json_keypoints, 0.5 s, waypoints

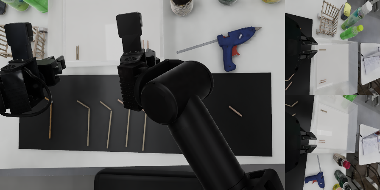R 587 -94 128, 44 4 -90, 7 -100 -1, 20. L 580 146 125, 43 1 -90, 0 -100 -1, 21. Camera 444 -207 862, 5 16 -99, -1 -99 -16
{"right": {"points": [534.4, -99.5, 236.0, 585.6, -74.6, 128.5, 588.3, -114.0, 128.0]}, "left": {"points": [527.8, 145.1, 233.4, 580.0, 125.9, 125.1, 579.9, 166.4, 125.4]}}

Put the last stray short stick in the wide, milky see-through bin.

{"right": {"points": [456.9, -249.9, 198.0, 476.3, -216.9, 82.4, 495.2, -253.2, 82.5]}, "left": {"points": [342.3, 240.1, 200.9, 413.6, 207.0, 108.0, 420.8, 247.2, 108.2]}}
